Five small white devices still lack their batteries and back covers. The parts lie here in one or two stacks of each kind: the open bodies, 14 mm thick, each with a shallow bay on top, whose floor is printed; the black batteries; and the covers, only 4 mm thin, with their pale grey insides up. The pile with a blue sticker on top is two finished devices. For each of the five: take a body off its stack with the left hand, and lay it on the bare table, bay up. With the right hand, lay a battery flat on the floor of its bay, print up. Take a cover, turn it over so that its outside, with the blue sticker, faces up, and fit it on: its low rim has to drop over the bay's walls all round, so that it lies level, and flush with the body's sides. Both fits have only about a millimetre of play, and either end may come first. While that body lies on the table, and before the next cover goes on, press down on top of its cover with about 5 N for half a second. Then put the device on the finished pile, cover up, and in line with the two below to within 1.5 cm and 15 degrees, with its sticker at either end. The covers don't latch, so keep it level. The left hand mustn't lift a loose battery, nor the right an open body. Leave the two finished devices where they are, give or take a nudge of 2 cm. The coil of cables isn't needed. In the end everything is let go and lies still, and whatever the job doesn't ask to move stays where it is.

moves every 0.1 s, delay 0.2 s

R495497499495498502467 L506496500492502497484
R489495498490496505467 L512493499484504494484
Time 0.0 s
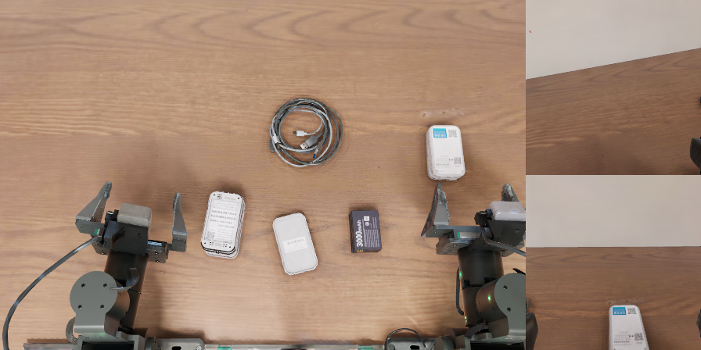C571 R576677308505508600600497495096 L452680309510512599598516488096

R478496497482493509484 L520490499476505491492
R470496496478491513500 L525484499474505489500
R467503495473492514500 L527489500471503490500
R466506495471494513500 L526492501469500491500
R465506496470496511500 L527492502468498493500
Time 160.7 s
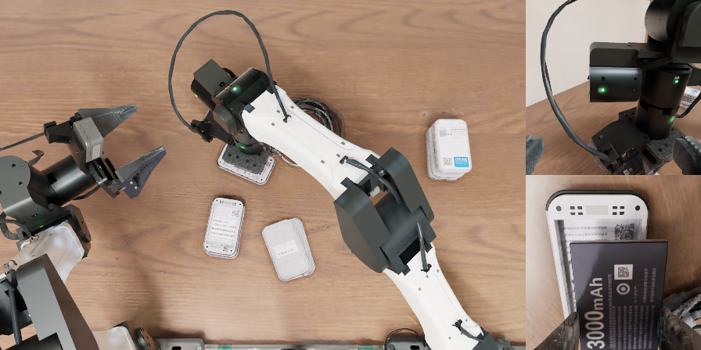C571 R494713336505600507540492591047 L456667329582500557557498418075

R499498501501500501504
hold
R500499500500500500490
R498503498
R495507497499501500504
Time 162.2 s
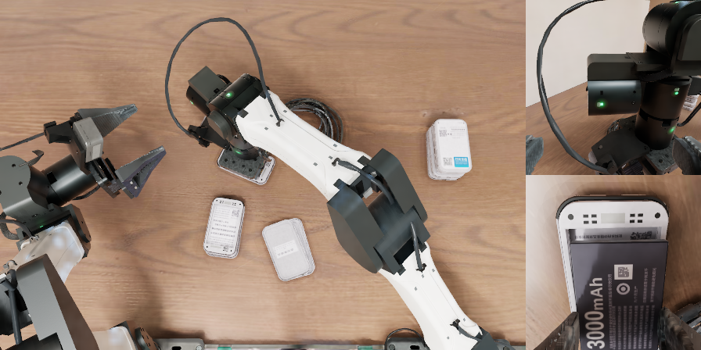C571 R493716334506600506541492591047 L456667329582500557557498418075

R498500502
R499500501501500501490
hold
R501500500500500500504
R502500498
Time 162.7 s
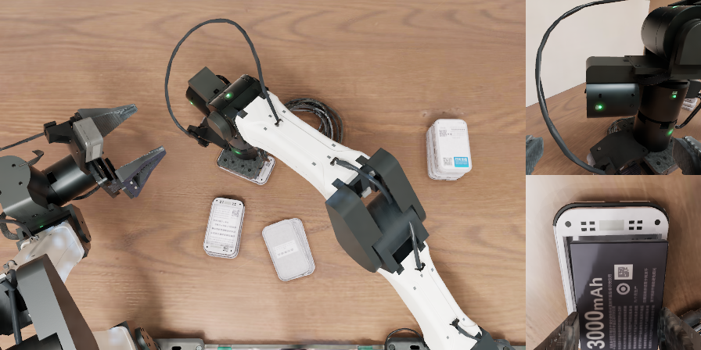C571 R492717335505600507541492591047 L456667329582500558557498418075

R502500498499500499490
R502500499
hold
R501500500500500500504
R498500499
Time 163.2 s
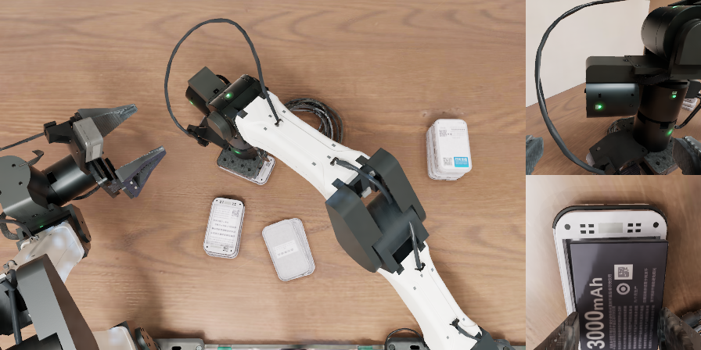C571 R492717335505600507541492591047 L456667329582500558557498418075

R497500496500500500490
R496500496
R495500495500500500504
R496501496
R497501497500500500490
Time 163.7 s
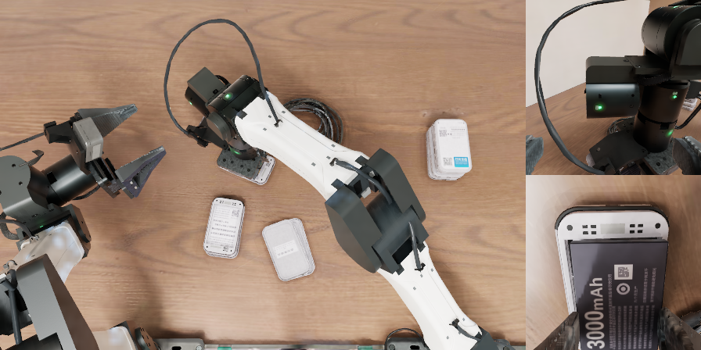C571 R492717335505600507541492591047 L456667329582500558557498418075

R498500498
R498500498500500500504
R498500498500500500516
R498500499500500500515
R499500499500500500509
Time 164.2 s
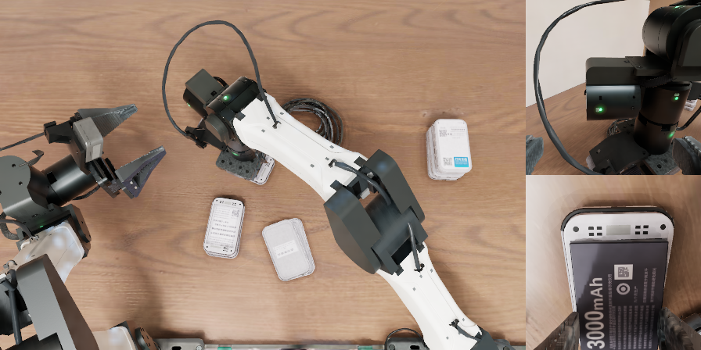C571 R491717334505600507541492591052 L456667329582500558557498418075

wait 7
R499491501502500502500
R497482503503500503500
R496472504505500505500
R495461505507500507500
R501455491506507509510
R507452476505515510510
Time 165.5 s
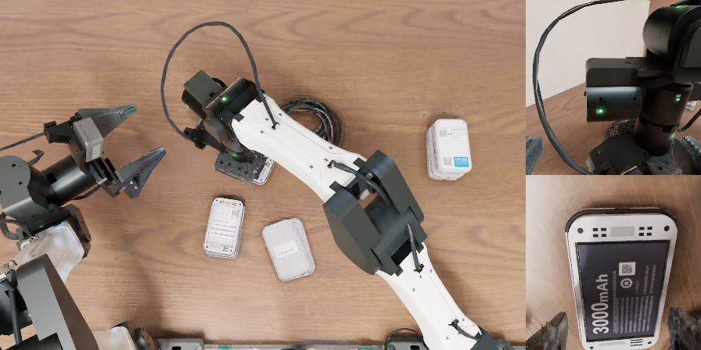C571 R491716334504600507541492591061 L456667329582500558557498418075

R515461454502526511505
R519473440499533513500
R524483430496539513500
R525486428494542513500
R524488431494543513500
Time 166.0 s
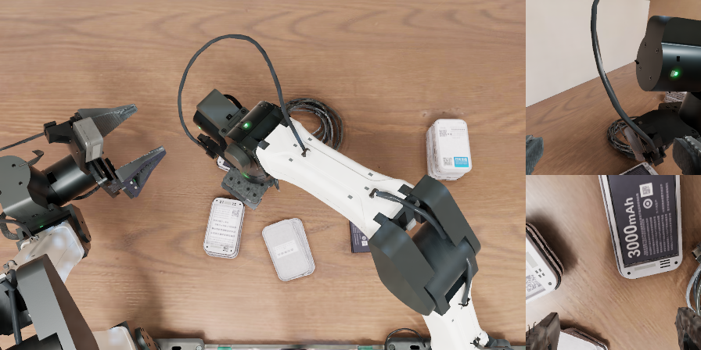C571 R498705316498599510565494576070 L456667329582500558557498418075

R522490435493542513500
R514504455495532510500
R507518474496523508500
R504523487496514502500
R507521490495508498500
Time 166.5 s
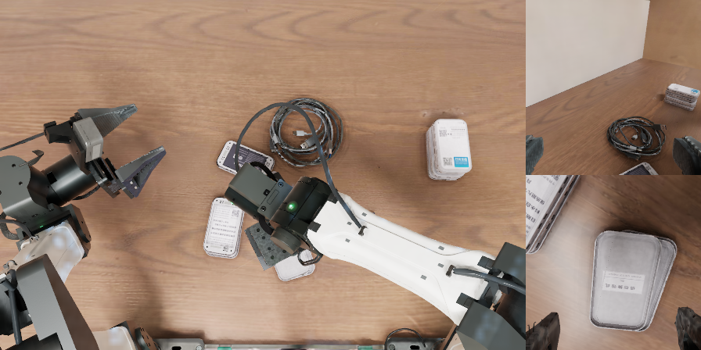C571 R506706294490599508591506542070 L456667329582500558557498418075

R503514494496504498500
R504514495497502498500
R503509496
R502506497
R501505497
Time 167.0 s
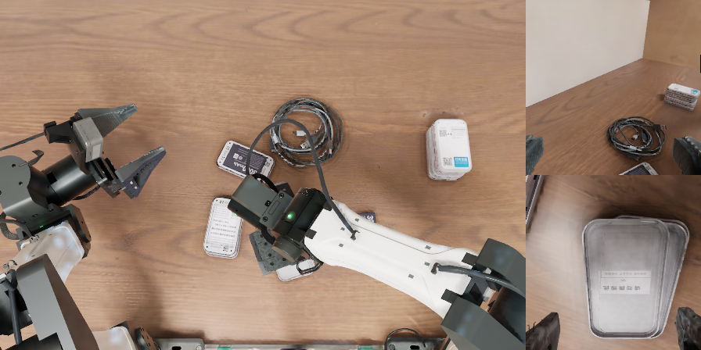C571 R507711292493600505594505535070 L456667329582500558557498418075

R501505497
R501505497
R501505497
R501504497
R501502498
hold
